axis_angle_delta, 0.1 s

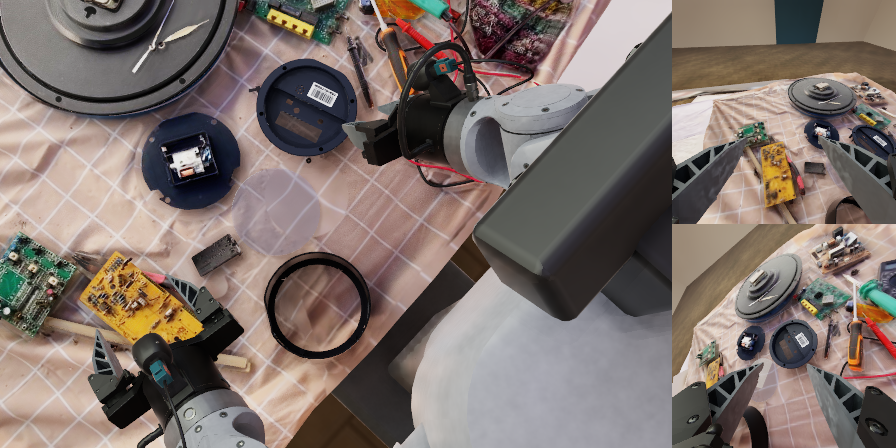R 247 -110 133, 66 19 -73, -21 -88 -42, 50. L 265 198 208, 82 -11 -57, -13 -99 0, 83. Camera 87 112 1139, 11 -11 -99, -73 -68 0

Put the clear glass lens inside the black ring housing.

right position: 0.6 4.9 -2.6; rotation: 0.77 0.37 -0.52 16.3; gripper: 3.5
